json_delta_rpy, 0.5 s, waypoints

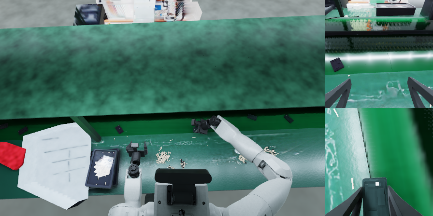R 579 -166 51, 8 49 -87, 99 -15 1, 39. L 448 246 136, 94 -1 -33, 0 -100 1, 89. Camera 54 49 1387, 47 3 -88, 1 -100 -2

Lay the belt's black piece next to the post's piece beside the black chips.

{"right": {"position": {"x": -111.2, "y": 88.5, "z": 1.3}, "rotation": {"roll": 0.3, "pitch": 0.7, "yaw": -0.5}, "grip": 0.33}, "left": {"position": {"x": 0.0, "y": 0.1, "z": 0.0}}}
